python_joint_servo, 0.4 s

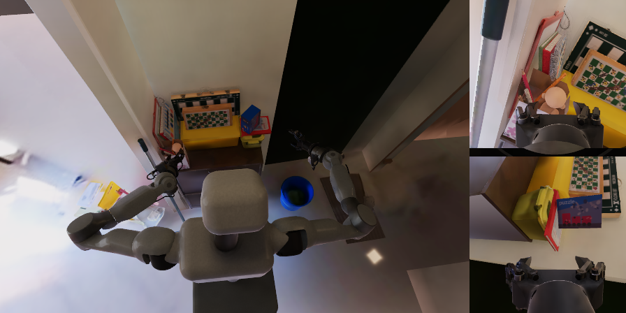R joints -47 22 3 74 -31 37 -1, 623 -394 195, 77 54 -35, 28 20 94, 88. L joints 9 -21 45 -121 -107 -11 -52, 552 246 233, 86 0 -50, 23 -89 40, 73. Camera -163 -29 1449, 48 -3 -88, -9 -100 -1
right.servo_j([-0.825, 0.379, 0.058, 1.284, -0.537, 0.651, -0.010])
right.gripper.move(0.088)
left.servo_j([0.155, -0.359, 0.777, -2.118, -1.871, -0.193, -0.906])
left.gripper.move(0.073)

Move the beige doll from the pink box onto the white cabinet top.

right.gripper.move(0.089)
left.servo_j([0.148, -0.411, 0.777, -2.035, -1.866, -0.178, -0.878])
left.gripper.move(0.072)
